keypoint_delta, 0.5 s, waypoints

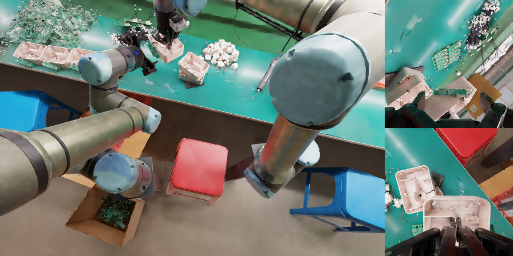R -59 572 569, 0 100 0, -79 0 -61, 3. L -133 565 528, 29 57 77, -52 -58 63, 87. Camera 790, 6 94 35, 100 -7 0

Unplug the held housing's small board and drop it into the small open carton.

R500500500496500497503500503 L505517518497494505499503500
